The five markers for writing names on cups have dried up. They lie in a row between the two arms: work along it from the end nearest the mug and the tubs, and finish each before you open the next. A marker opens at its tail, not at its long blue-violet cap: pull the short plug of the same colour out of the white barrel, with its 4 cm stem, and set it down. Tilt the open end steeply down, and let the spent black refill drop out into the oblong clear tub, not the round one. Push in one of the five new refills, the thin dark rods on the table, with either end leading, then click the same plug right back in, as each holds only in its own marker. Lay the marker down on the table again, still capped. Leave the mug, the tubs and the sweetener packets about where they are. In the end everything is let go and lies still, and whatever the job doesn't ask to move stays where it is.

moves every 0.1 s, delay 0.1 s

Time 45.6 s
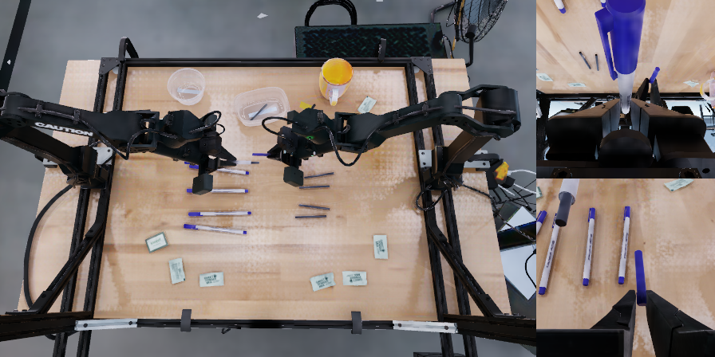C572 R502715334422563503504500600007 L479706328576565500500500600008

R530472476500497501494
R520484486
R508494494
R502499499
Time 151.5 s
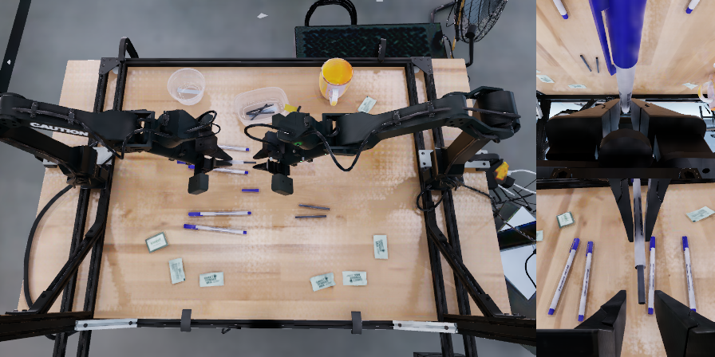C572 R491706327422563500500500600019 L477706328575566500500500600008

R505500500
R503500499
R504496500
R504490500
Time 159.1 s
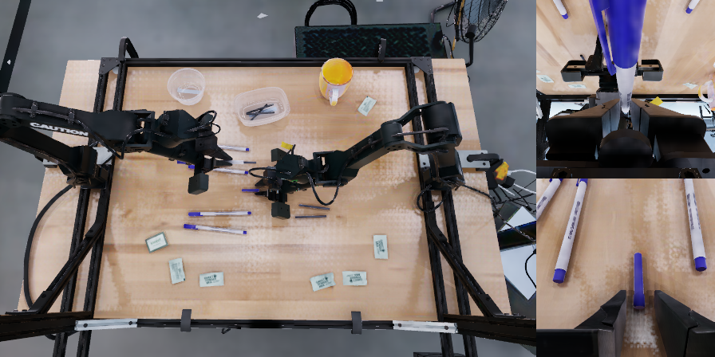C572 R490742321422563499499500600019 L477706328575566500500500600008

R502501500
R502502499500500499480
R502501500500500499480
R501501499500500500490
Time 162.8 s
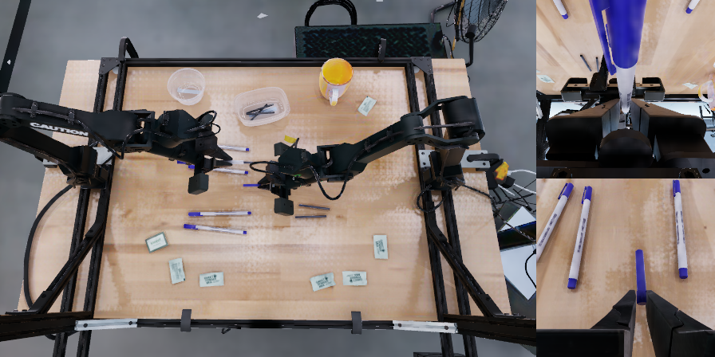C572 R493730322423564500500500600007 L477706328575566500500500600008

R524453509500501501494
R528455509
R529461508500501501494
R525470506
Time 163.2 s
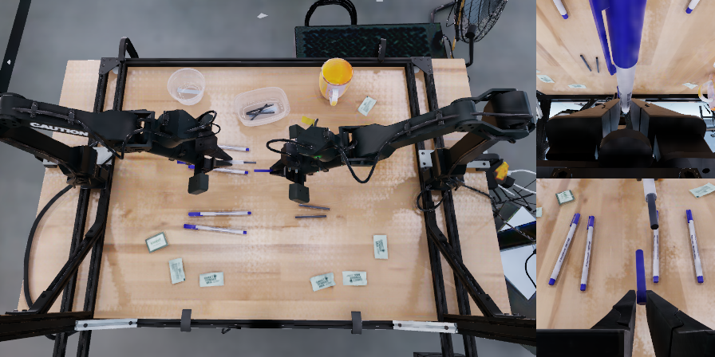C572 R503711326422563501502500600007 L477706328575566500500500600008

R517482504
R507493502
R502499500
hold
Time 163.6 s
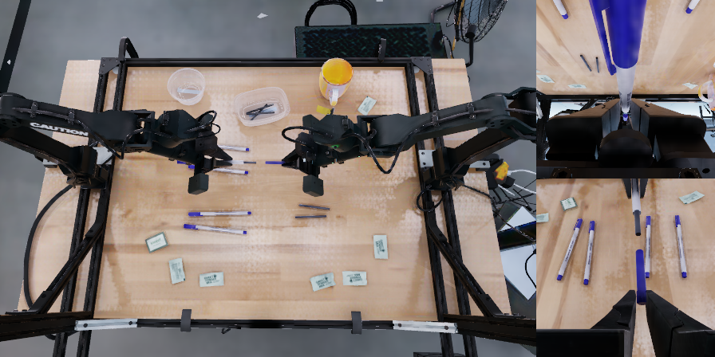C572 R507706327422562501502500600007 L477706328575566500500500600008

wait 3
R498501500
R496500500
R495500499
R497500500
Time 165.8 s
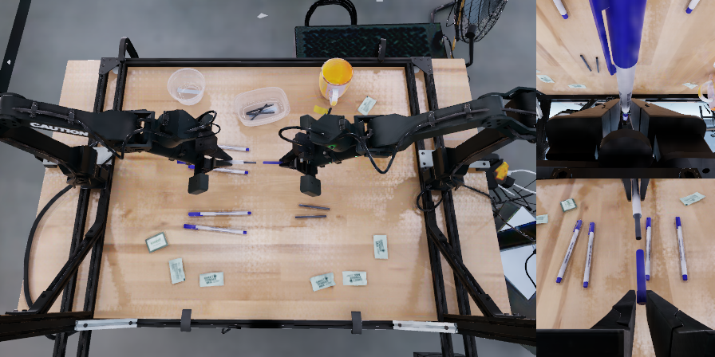C572 R505707327422563501502500600007 L477706328575566500500500600008

R491501499
R492499500
R493500500
R494500500
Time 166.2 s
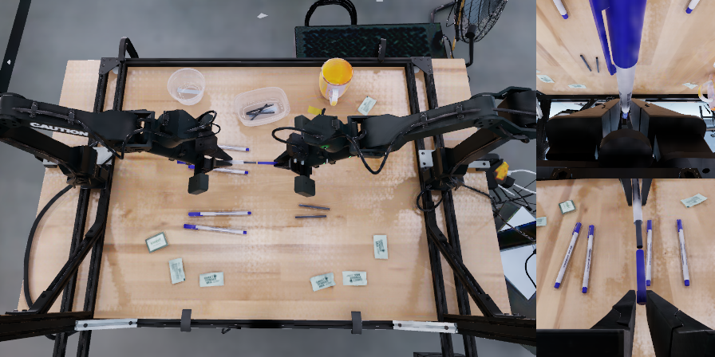C572 R502707327422563501502500600007 L477706328575566500500500600008

R494500500
R495500500
R495500500
R495499500
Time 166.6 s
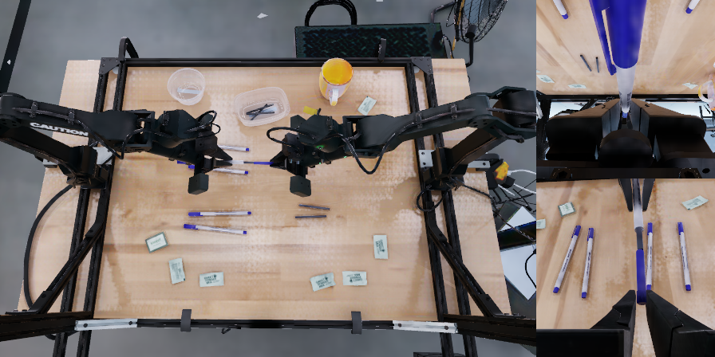C572 R500707327422563501502500600007 L477706328575566500500500600008

R495499500
R495499500
R495500501
R495500501
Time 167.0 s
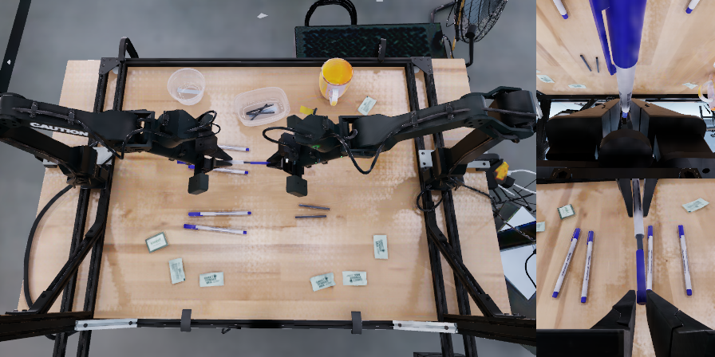C572 R498707327422563501502500600007 L477706328575566500500500600008

R495499500
R495500500
R495500500
R497500501
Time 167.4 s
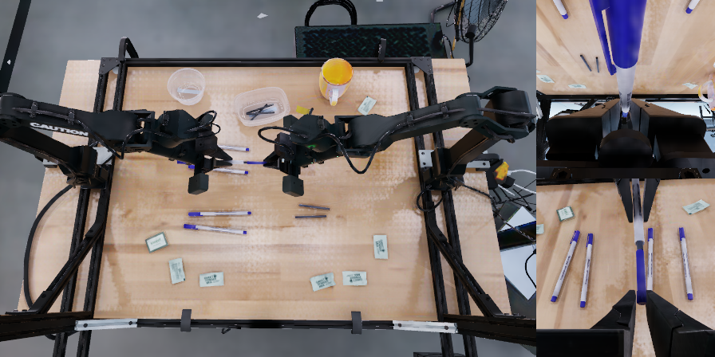C572 R496707327422563501502500600007 L477706328575566500500500600008

hold
hold
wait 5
R498499500
R496499500
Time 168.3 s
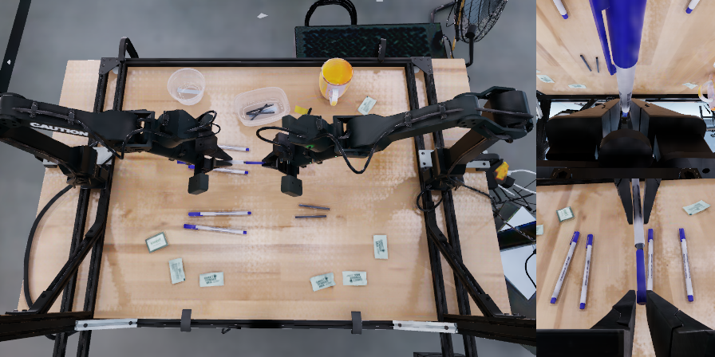C572 R495707327422563501502500600007 L477706328575566500500500600008

R497498500
R497500500
R496500500
R496500500
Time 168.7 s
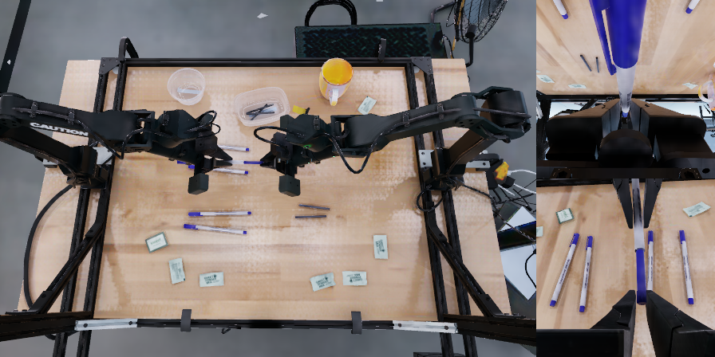C572 R494707327422563501502500600007 L477706328575566500500500600008

hold
hold
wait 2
R494499501
R488499501
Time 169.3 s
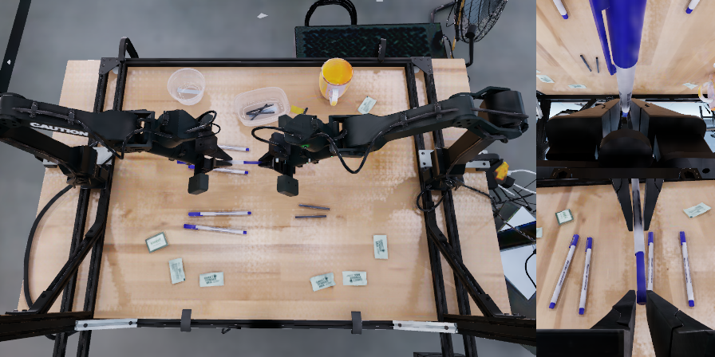C572 R493707327422563501502500600007 L477706328575566500500500600008

R485499500500500501494
R487499500
R490500500
R493500500
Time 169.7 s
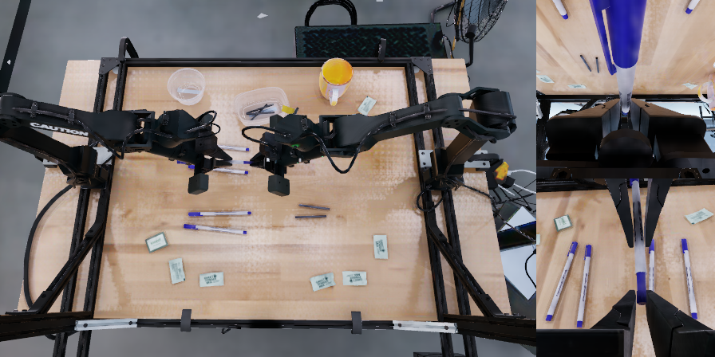C572 R488707327422562501502500600007 L477706328575566500500500600008

R494500500
R494499500
R493500500
R493499500
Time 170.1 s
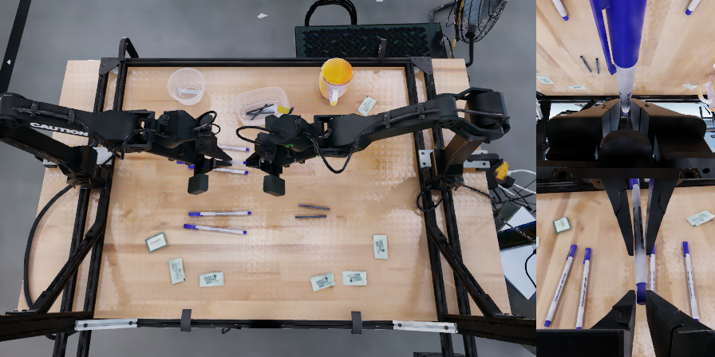C572 R486707327422563501501500600007 L476707328575567500500500600008

R493498500
R495497500 L501498500
R497498500 L502497500
R498497499 L502498500
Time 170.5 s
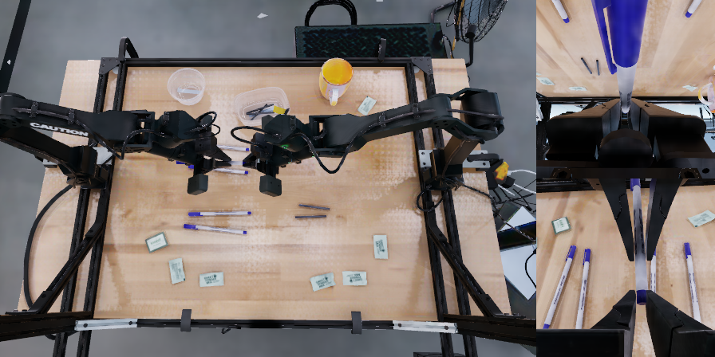C572 R484707327423563501501500600007 L476707328575567500500500600008

R499498500 L501497500
R502498500 L501498500
R504499500 L502498500
R504499500 L501498500
R502499500500500501515
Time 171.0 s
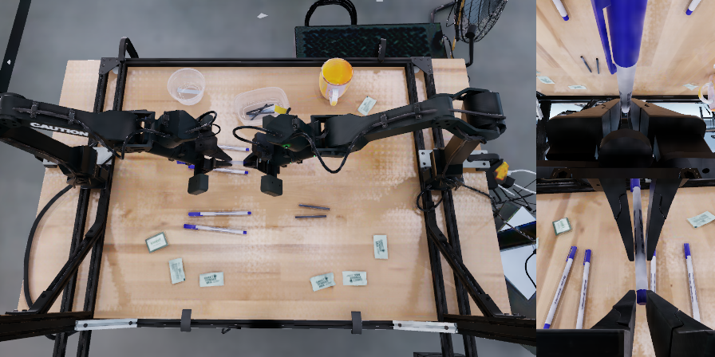C572 R485707327422562501501500600007 L477706328575566500500500600008

R500500500500500500515
R500500500500500500512
hold
hold
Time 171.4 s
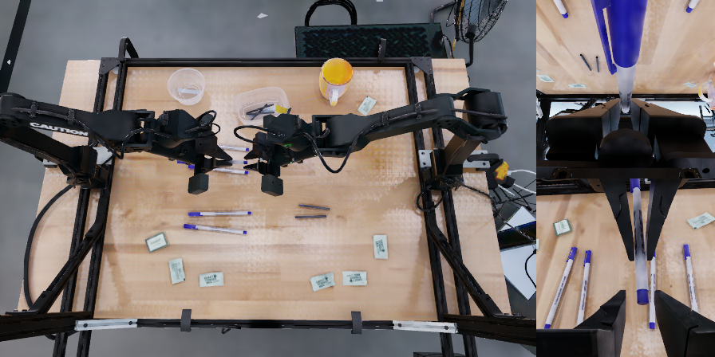C572 R485707327422562501501500600020 L477706328576566500500500600008

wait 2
R502500500
R504500500
R506500500
R505499499
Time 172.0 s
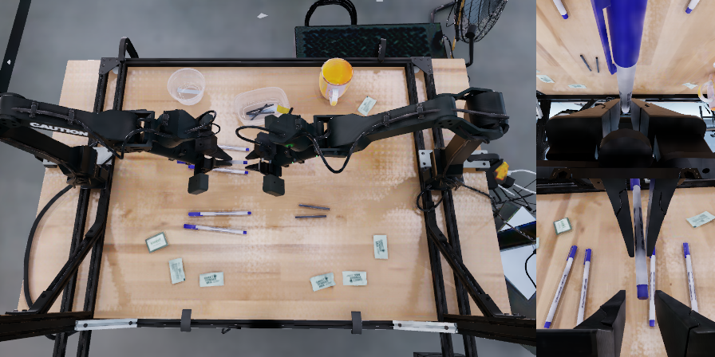C572 R486707327422562501501500600020 L477706328575566500500500600008

R505499500
R505500500
R503499500
R503495500
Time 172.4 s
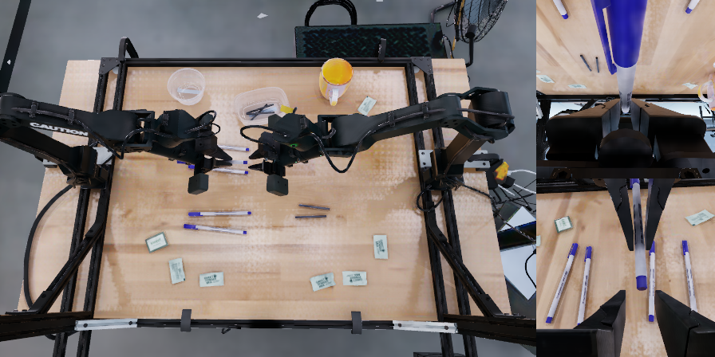C572 R488706327422562501501500600020 L477706328575566500500500600008

R503491499
R502493500
R501497500
hold
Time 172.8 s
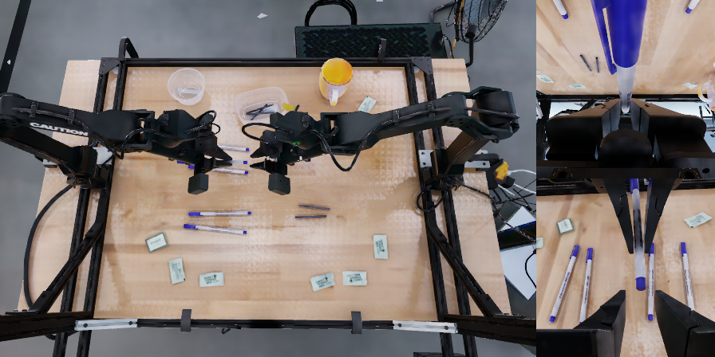C572 R489704327421562501501500600020 L477706328575566500500500600008

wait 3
L501504499
L504514497
L506527493
L506539491
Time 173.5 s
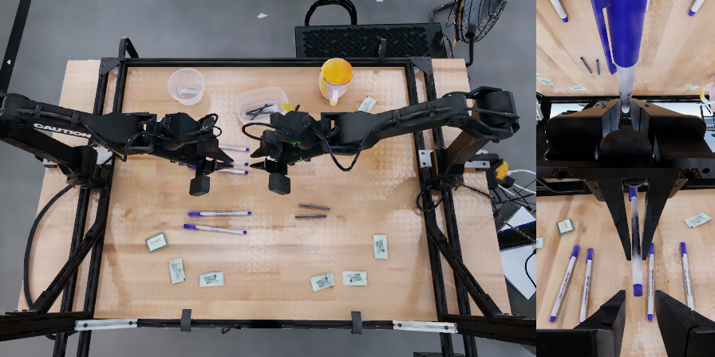C572 R489704327421562501501500600020 L478711327575566500500500600008

L503545490
L499546489499499500493
L495544490
L492538491
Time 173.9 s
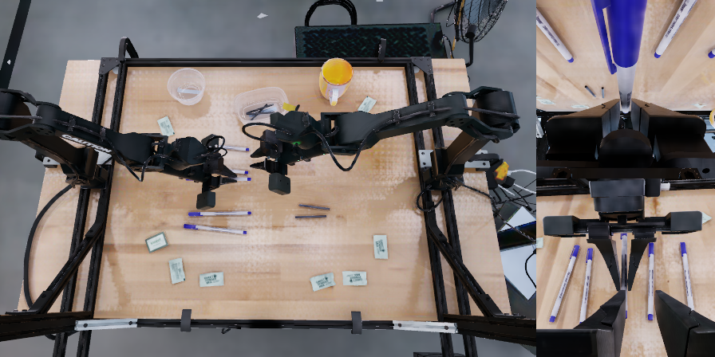C572 R489704327421562501501500600020 L477729322575566500499501600008

L491528494
L493517497
L497507499
hold
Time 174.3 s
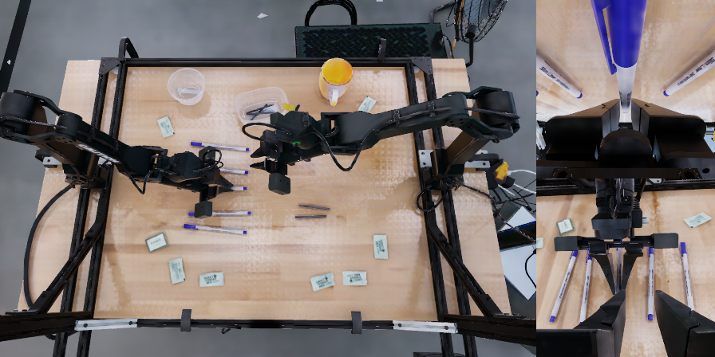C572 R489704327421562501501500600020 L475737321576565500499501600008

hold
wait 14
L500505500
L500509500
L500510500
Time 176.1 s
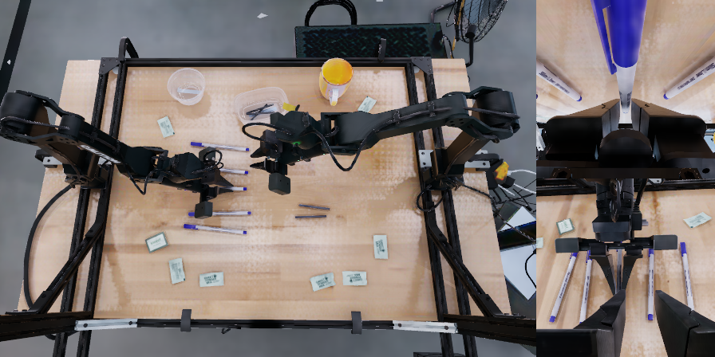C572 R489704327421562501501500600020 L475738321575566500499501600008

L500509500
L500507500
L500506500
L500505500
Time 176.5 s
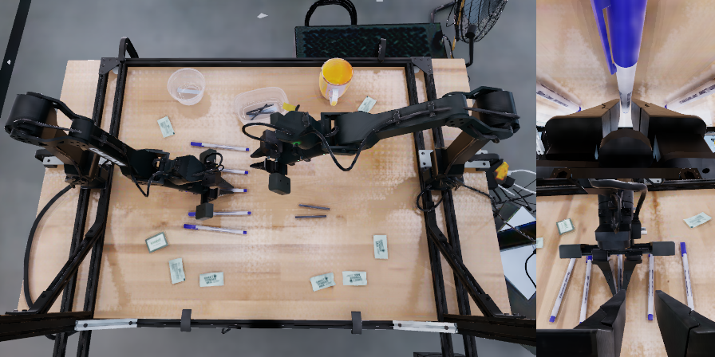C572 R489704327421562501501500600020 L475742321575566500499500600008

L500503500
hold
hold
hold
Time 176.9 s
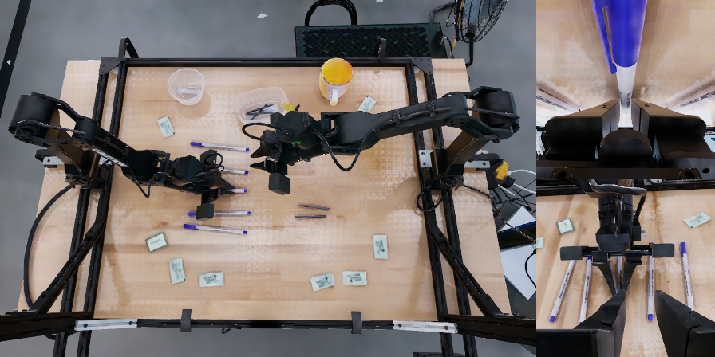C572 R489704327421562501501500600020 L475742320576565500499501600008

L499501500500500500517
L500500500500500500517
L499501500500500500514
hold
hold
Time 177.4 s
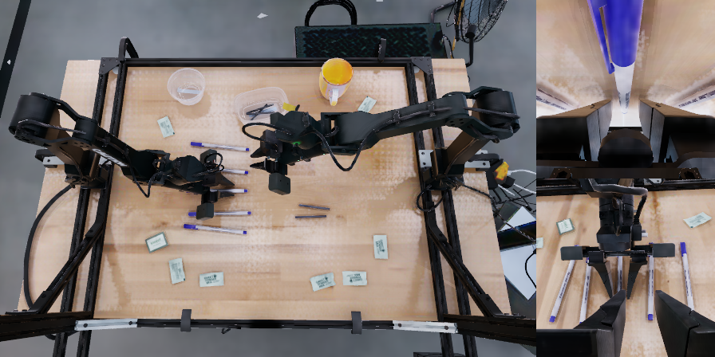C572 R489704327421562501501500600020 L475742321576565500499500600023

hold
hold
L500494500
L500488501
L501484500
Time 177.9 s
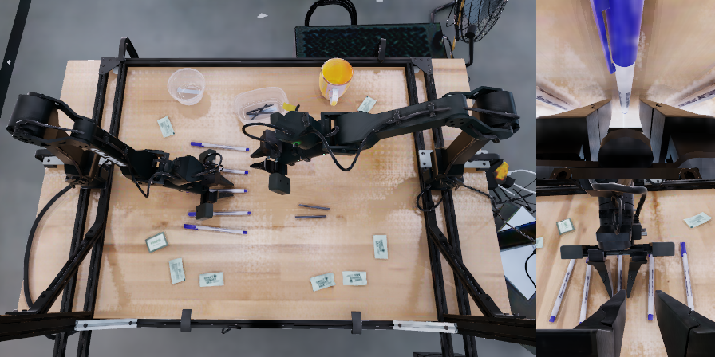C572 R489704327421562501501500600020 L474741321575566500499500600024

L501483499
L501490500
L501496500
L501498500
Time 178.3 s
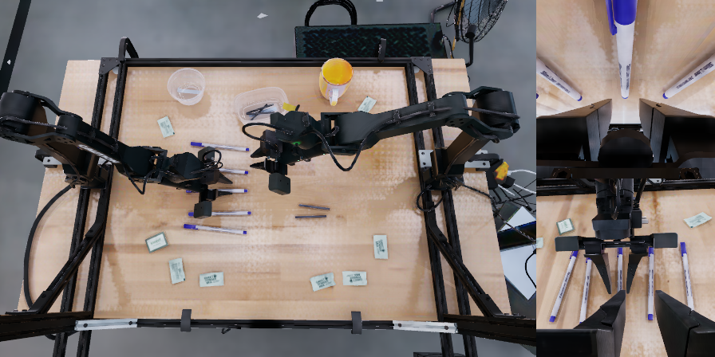C572 R489704327421562501501500600020 L474737321575566500499500600024

L501498500
L502498500
L502498500
hold
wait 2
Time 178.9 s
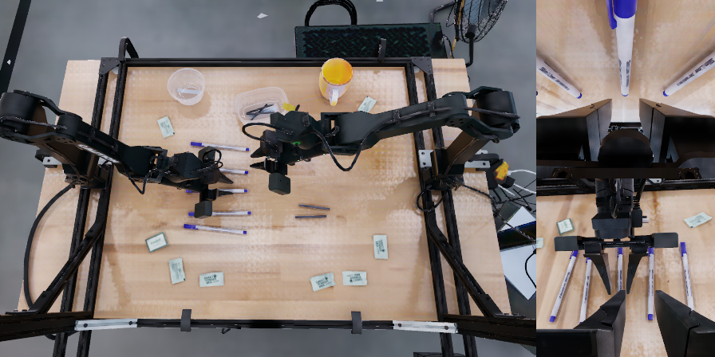C572 R489704327421562501501500600020 L475736321576565500499500600024

R497507495
R491526482500499499500
R489551466
R491568456500498497500
R498569454500498498500
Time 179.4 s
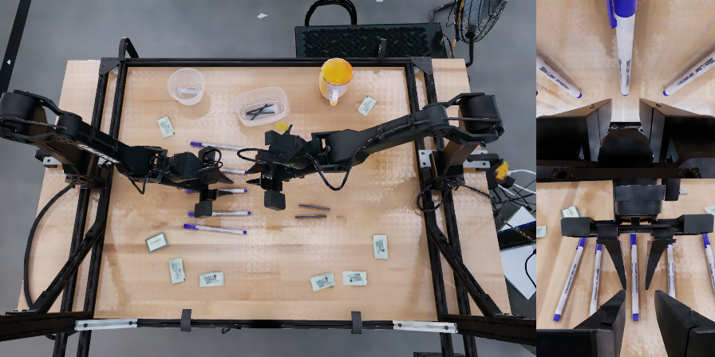C572 R485721316422563500499500600020 L475736321576565500499500600024

R504560460500498498500
R505539476
R503517491
R501504499
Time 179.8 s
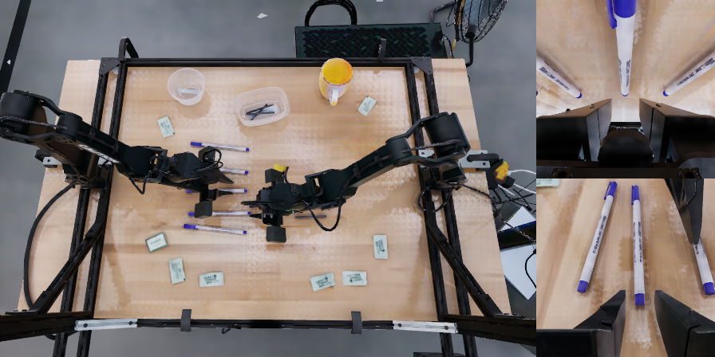C572 R487738305424564498497499600020 L475736321576565500499500600024

hold
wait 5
L501500490500499500500
L503501469500498501500
L503501452500497500500
